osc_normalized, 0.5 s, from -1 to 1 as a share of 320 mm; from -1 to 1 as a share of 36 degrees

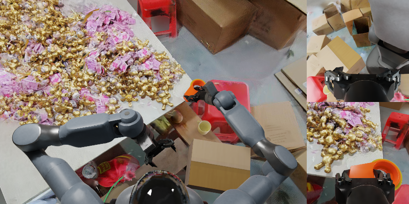R 635 -163 292, 47 47 -75, 69 -73 -2, 70. L 221 -32 487, -28 -47 -84, -60 77 -23, 103. Camera 35 4 1595, 38 2 -92, 3 -100 -2

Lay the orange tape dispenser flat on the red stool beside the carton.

[-0.015, -0.193, 0.075, -0.002, -0.006, 0.024, 0.42, 0.000, 0.000, 0.000, 0.000, 0.000, 0.000, -1.00]
